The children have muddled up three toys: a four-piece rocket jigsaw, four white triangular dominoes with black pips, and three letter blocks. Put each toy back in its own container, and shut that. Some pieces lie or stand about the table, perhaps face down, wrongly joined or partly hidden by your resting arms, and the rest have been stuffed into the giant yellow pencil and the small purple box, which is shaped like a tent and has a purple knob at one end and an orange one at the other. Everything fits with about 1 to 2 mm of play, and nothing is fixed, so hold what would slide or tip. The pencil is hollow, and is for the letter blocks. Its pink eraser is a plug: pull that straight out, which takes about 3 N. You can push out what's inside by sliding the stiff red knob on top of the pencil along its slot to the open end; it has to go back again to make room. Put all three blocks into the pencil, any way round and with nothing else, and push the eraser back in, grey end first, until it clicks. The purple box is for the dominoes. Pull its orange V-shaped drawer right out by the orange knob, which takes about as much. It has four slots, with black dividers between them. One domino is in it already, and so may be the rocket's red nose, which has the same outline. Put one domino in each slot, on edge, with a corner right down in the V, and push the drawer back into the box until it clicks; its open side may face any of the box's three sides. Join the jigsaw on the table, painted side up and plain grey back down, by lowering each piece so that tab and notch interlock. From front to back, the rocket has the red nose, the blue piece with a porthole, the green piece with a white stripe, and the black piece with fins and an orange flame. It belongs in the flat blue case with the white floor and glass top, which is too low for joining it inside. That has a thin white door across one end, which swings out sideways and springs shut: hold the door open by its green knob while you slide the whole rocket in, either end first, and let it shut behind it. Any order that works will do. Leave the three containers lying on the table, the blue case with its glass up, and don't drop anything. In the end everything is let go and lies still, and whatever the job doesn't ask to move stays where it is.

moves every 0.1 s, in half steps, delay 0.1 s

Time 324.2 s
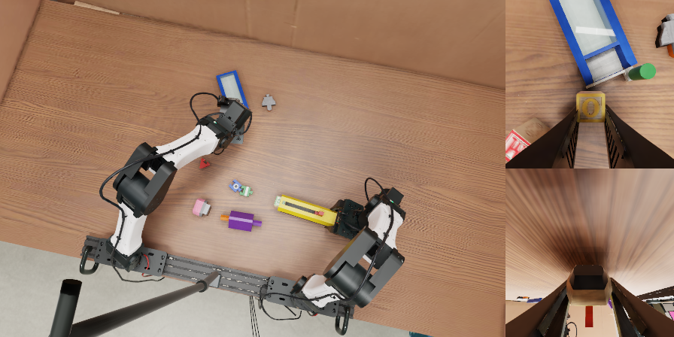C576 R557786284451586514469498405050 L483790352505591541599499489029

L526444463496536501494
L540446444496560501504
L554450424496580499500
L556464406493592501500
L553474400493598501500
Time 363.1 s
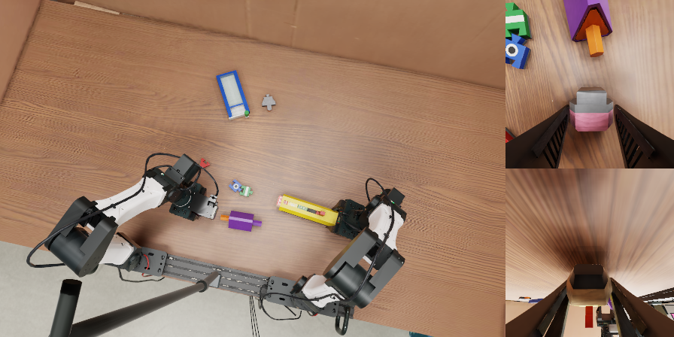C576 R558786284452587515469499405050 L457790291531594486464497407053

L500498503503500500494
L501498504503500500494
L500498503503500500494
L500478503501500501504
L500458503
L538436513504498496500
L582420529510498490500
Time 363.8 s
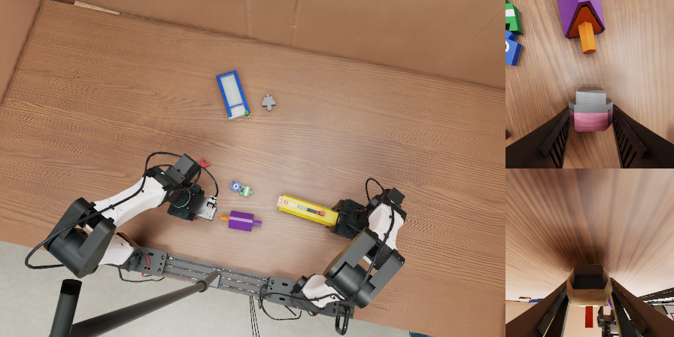C576 R558786284452587515469499405050 L456787290526595483464493407050

L617428533507496487500
L629442533503492492500
L630474526497488494500
L634490528497488494500
L630514529496488493500
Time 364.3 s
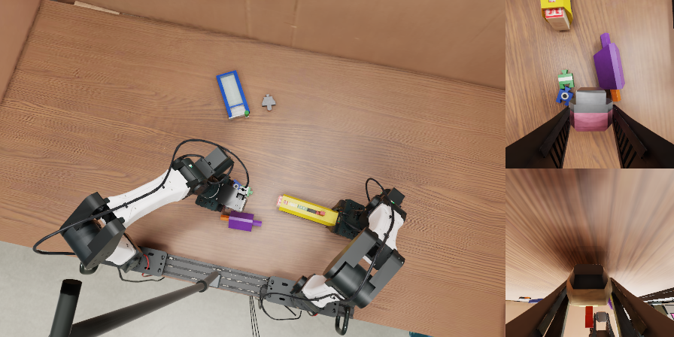C576 R558786284452587515469499405050 L480776296531594487463499407050

L629530530497488491500
L603544522497490494500
L582548512497492494500
L554542503497494497500
L538534499497496497500
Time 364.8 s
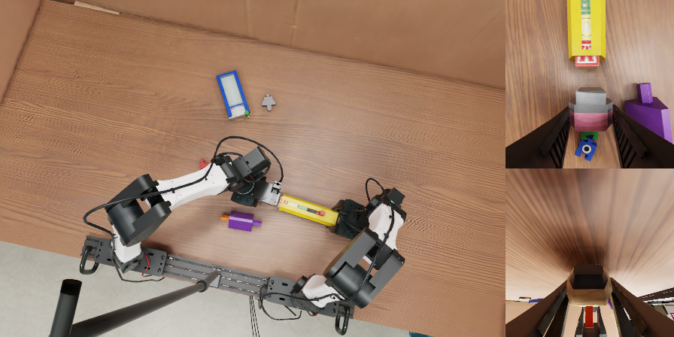C576 R558786284452587515469499405050 L502785299534593487467499406050

L525516500
L518502504
L516494507503498494500
L514494509503498494500
L511494506
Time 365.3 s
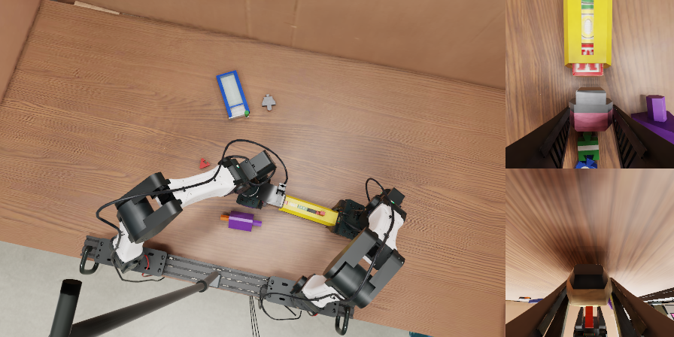C576 R558786284452587515469499405050 L505789299534593487468498405050

L507496504500500497490
L507496504500500497504
L506498503
hold
hold
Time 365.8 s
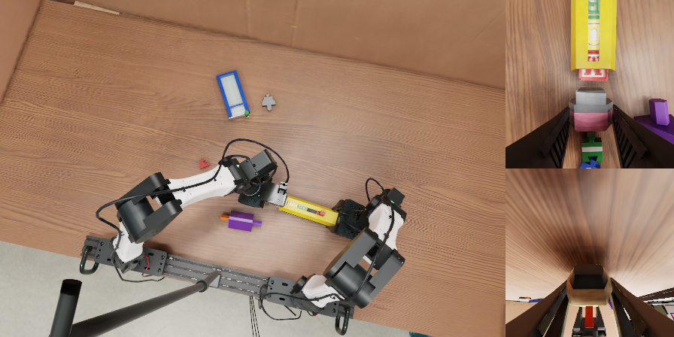C576 R558786284452587515469499405050 L506788299535593488469500405050

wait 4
L507498496500500503500
L514498492500502506500
L520498489500502508500
L517502486501502510500
L509504492503500509500
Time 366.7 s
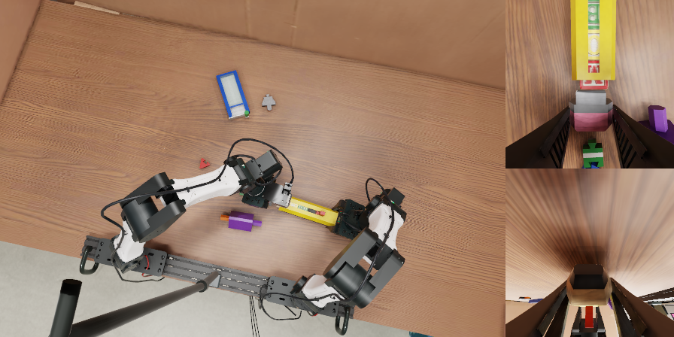C576 R558786284452587515469499405050 L509788299534593487467498405050

L500504497501500507500
L494502500503498506500
L494502500
L494502500
L494502500
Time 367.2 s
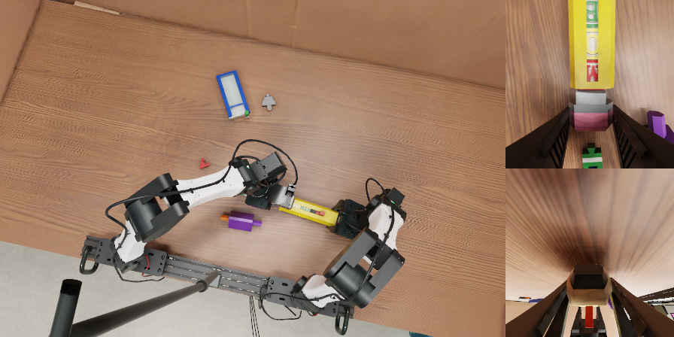C576 R558786284452587515469499405050 L510788298532594487467498405050

L494502500
L496500499
hold
hold
hold
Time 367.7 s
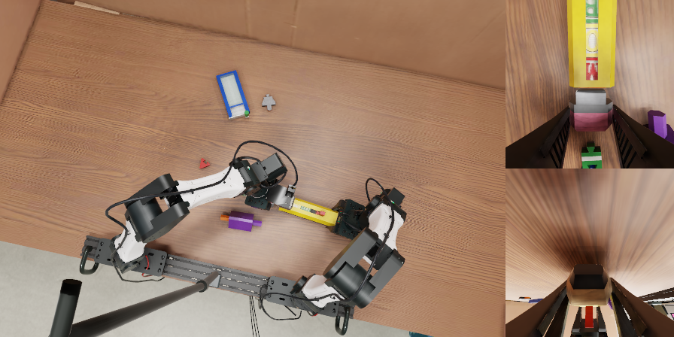C576 R558786284452587515469499405050 L510789298531594488468499405050

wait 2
L501498499
L507498496
L511500494
L517498494
L520498497
L516502499
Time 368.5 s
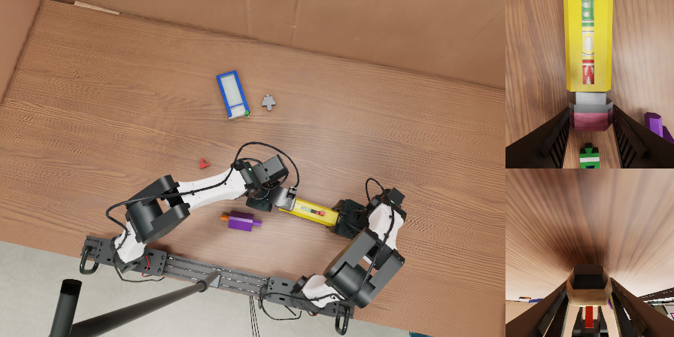C576 R558786284452587515469499405050 L510788297530595488468499405050

L513502499
L510502499
L510502499
L510502499
L510502499
L507500499
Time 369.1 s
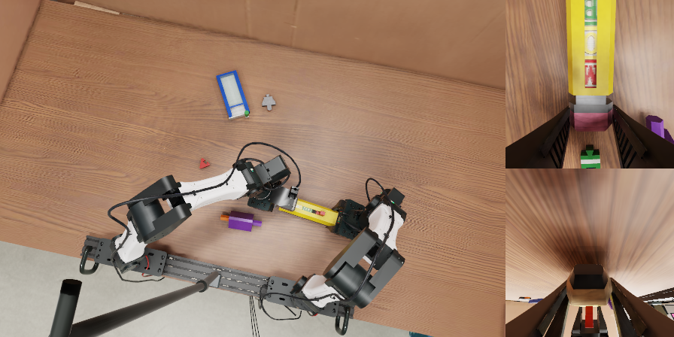C576 R558786284452587515469499405050 L512788297530595489468499405050

L504500499
hold
hold
L509500497497500497500
L516500496
L520500494497500494500
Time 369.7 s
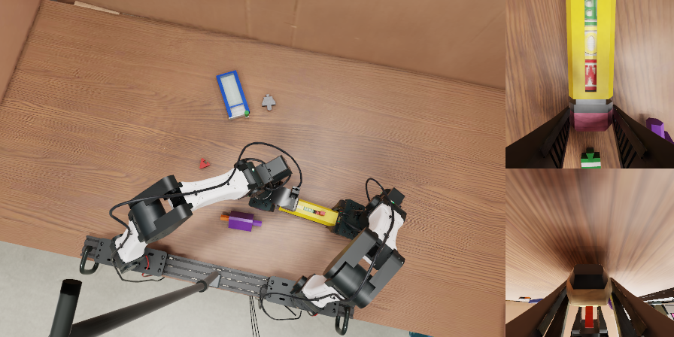C576 R558786284452587515468499405050 L512788297530595488468499405050

L526498492497502494500
L521498493
L513498496
L513498496
L513498496
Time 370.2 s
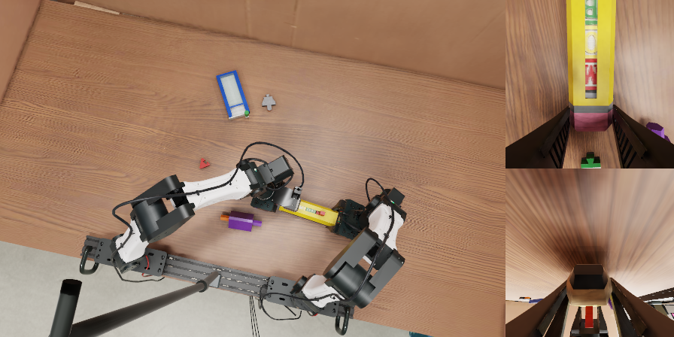C576 R558786284452587515468499405050 L514789296531594487468498405050

L513498496
L513498496
L513498496499500496490
L513498496499500496504
R499500499500498500536 L504498499500500497536
R499500499500498500536 L496500501501500501536
R503498503501498499520 L493502501500500503519
R504496504 L491502503
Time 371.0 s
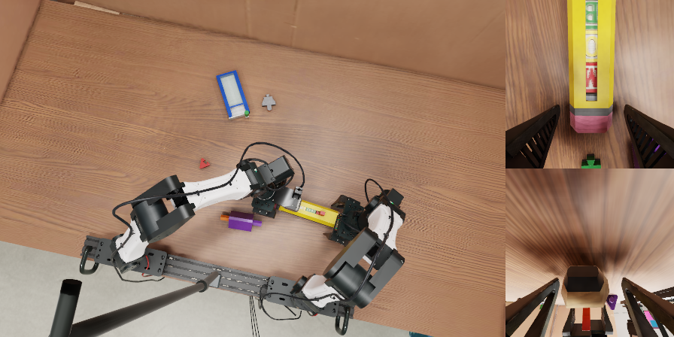C576 R558787283452587514468498405085 L515788296532594487468498405084

R508486511 L497488506
R514476517 L503476509
R521460519 L501458513
R528448520504500496500 L494450511
R527440516506500494500 L476440513501492501500
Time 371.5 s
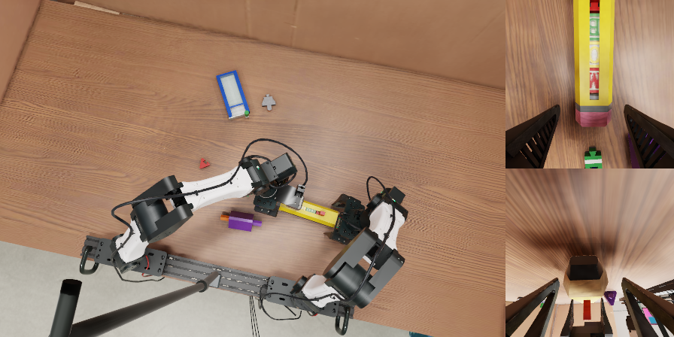C576 R558784283450586512469495405085 L515784297530594487468497405084

R530434513507500493500 L470422518503484500500
R532430513511500492500 L449426534503458500500
R535428513513500490500 L432438553504434501500
R532446513513502490500 L405468560501414510500
R527464513510502490500 L391492557498406516500
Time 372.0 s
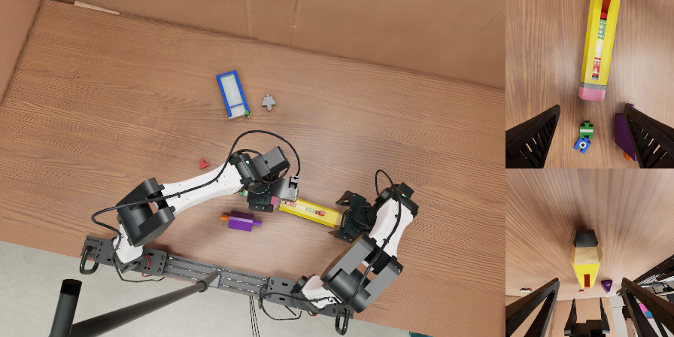C576 R559774284449585510470494405085 L509774299530595490486494401084

R521476510509502492500 L387500556500402517500
R520478509507502493500 L387496556503400514500
R521478510507502493500 L388492557506398511500
R521478510507502493500 L388492557506398511500
R517484509507502493500 L385494557507398510500
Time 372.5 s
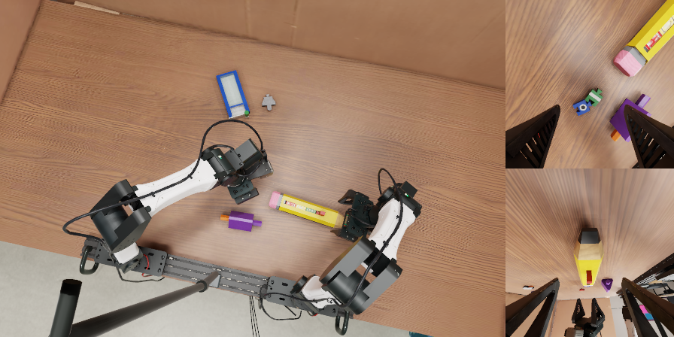C576 R561772284450586511470495405085 L491774306524597503544492410084

R508490503504502496500 L384496556508398509500
R504496501 L381496553510398507500
L382496552511398506500
L387502550511404506500
L391510549513408504500
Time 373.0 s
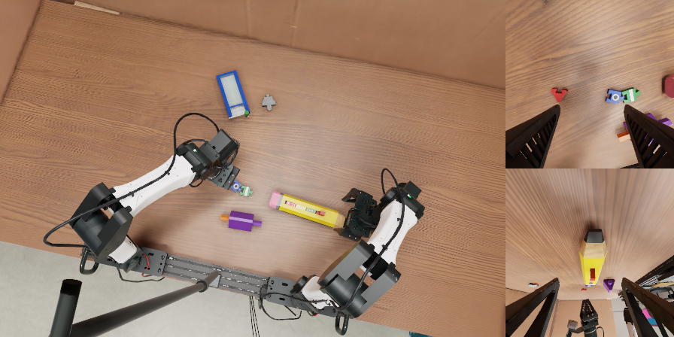C576 R562771285452587514470498405085 L474774316514598515588495452084

L419528538511436506500
L443542525508462506500
L463532511506480509500
L463528500500488511500
L465520498500492511500
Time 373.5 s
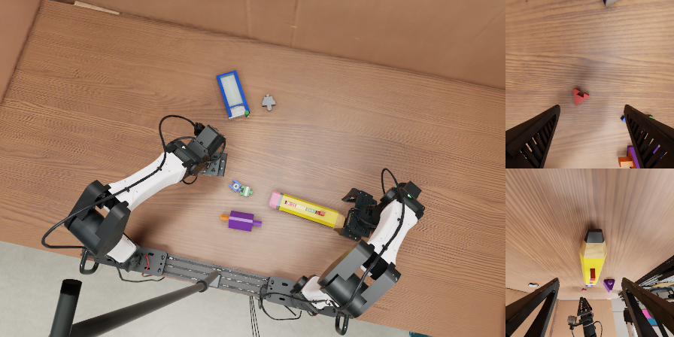C576 R562771285452587514470498405085 L468778322510597523598494481084

L465516498503494511500
L465516498503494511500
L465516498503494511500
L473508501503496509500
L484502504503498506500
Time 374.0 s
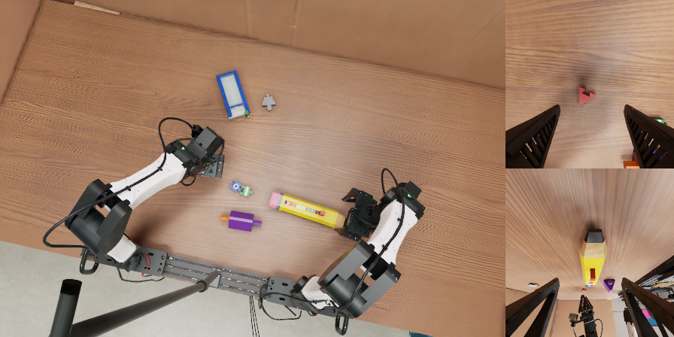C576 R562771285452587514470498405085 L465780322506597523599497483084

L494498503
hold
hold
hold
hold
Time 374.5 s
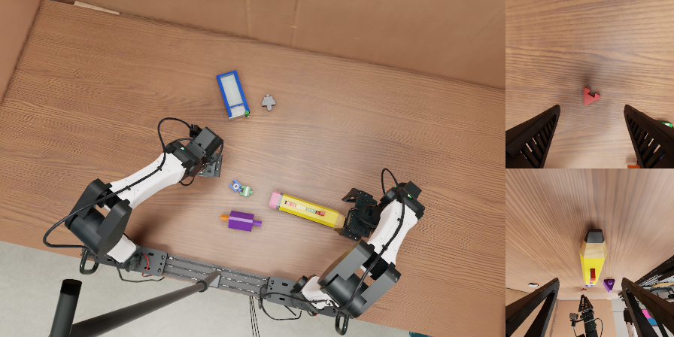C576 R562771285452587514470498405085 L463781322504597524599500484084

L501512499499500499469
L503526500499502499469
L503538503499502499485
L501548501
L499550501494502503500
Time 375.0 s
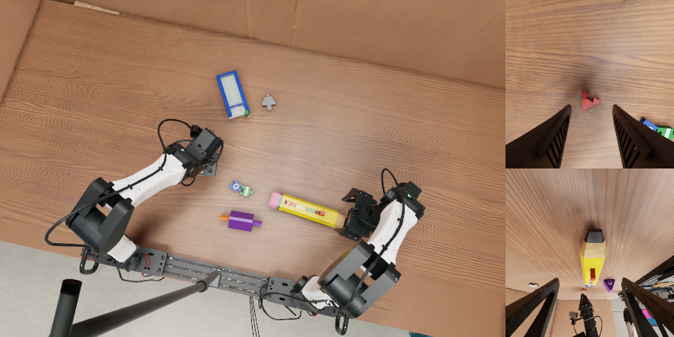C576 R562771285452587514470498405085 L464783323506596526599498485054

L499546501494504503500
L500532500494504503500
L499520496494504503500
L501512496
L501510496
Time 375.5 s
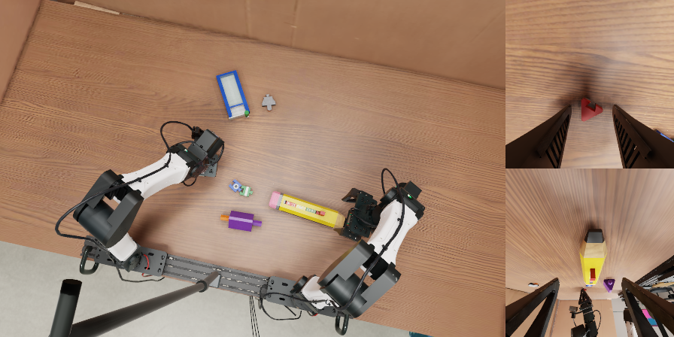C576 R562771285452587514470499405085 L464789324505597525599499485054

L501510496
L501510496
L501508499
L501504499
hold
L504500499
